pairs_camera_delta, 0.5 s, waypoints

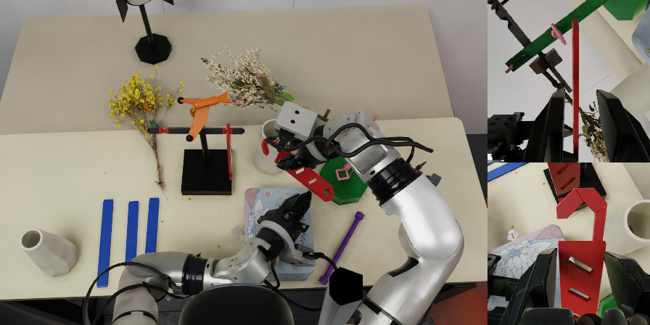R 75 -13 757, -53 21 82, 39 -80 46, 36. L 107 64 773, 57 -62 55, -55 21 81, 23. Camera 864, -1 -46 -89

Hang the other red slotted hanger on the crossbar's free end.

R: position x=+0 y=+0 z=+0 rotation rx=+0.0 ry=+0.0 rz=-0.1 grip=-36 | L: position x=+25 y=-24 z=+20 rotation rx=-1.6 ry=+0.5 rz=-0.6 grip=-1
